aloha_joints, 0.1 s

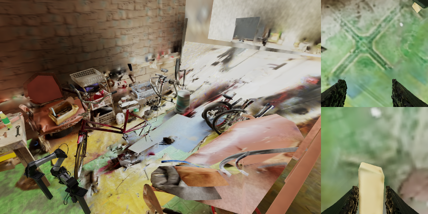R joints 72 204 79 48 1 9, 79 -70 -761, 10 19 -98, 89 -46 0, 30. L joints -26 183 49 60 21 51, 170 122 -635, 7 -45 -89, -99 -17 1, 48. Camera -577 -1343 1269, 79 27 -55, 32 -95 0
[-0.461, 3.194, 0.856, 1.054, 0.364, 0.887, 0.52, 1.248, 3.552, 1.371, 0.834, 0.026, 0.159, 0.32]

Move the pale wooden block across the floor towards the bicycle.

[-0.461, 3.194, 0.856, 1.054, 0.364, 0.887, 0.52, 1.248, 3.546, 1.363, 0.857, 0.022, 0.159, 0.48]
